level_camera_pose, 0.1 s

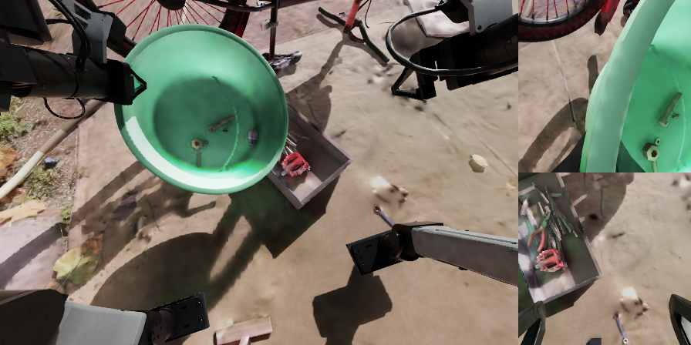R 273 266 278, -15 88 46, 95 0 30, 98. L -274 271 319, 11 73 68, 97 7 -23, 14. Camera 687, -7 92 38, 100 7 0
R568567319485588546595500530098 L432568330511573568597507477014

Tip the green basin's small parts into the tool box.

R568566319 L437562335492566575595528486000
